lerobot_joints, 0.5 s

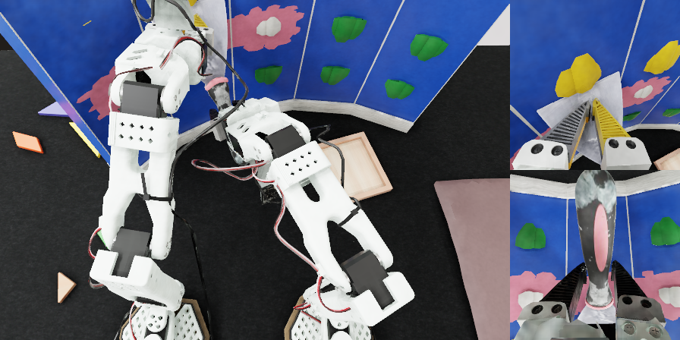R joints -29 -8 3 44 92, 256 33 179, 68 37 -63, -47 88 2, 20. L joints 4 4 -40 58 -88, 307 51 273, 91 -15 -38, -17 -99 -1, 0. Camera -12 3 573, 42 -3 -91, -1 -100 2
{"right_j1.pos": -29.2, "right_j2.pos": -7.5, "right_j3.pos": 3.3, "right_j4.pos": 43.8, "right_j5.pos": 91.6, "right_grip.pos": 18, "left_j1.pos": 3.8, "left_j2.pos": 4.3, "left_j3.pos": -39.7, "left_j4.pos": 58.4, "left_j5.pos": -87.6, "left_grip.pos": 0}

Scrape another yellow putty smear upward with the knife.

{"right_j1.pos": -29.5, "right_j2.pos": -1.8, "right_j3.pos": -22.7, "right_j4.pos": 59.4, "right_j5.pos": 91.7, "right_grip.pos": 0, "left_j1.pos": 4.1, "left_j2.pos": -3.0, "left_j3.pos": -40.6, "left_j4.pos": 51.9, "left_j5.pos": -87.9, "left_grip.pos": 0}
